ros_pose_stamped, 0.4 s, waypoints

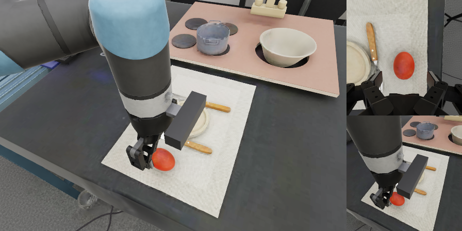R 609 -293 94, 0 0 -100, -6 -100 0, 78. Camera 736 -456 466, -29 54 -79, 91 41 -5
pose: {position: {x: 0.6087, y: -0.2933, z: 0.0937}, orientation: {x: 1.000, y: -0.031, z: -0.001, w: 0.001}}
gripper: {position: 0.0779}

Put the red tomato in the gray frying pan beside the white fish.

pose: {position: {x: 0.6087, y: -0.2920, z: 0.0364}, orientation: {x: 1.000, y: -0.030, z: -0.001, w: 0.002}}
